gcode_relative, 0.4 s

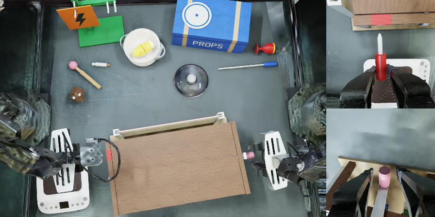R -119 -241 62, 22 24 -94, -96 -14 -26, 35. L -122 245 118, 5 -25 -97, -99 -14 -1, 16. Camera -163 12 949, 21 1 -98, -2 -100 -1

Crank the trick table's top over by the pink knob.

T1 G91 G1 X-0.8 Y3.1 Z-0.4 A0.0 B0.0 C0.0 S34.6
T2 G91 G1 X0.0 Y0.0 Z0.0 A0.0 B0.0 C0.0 S0.0
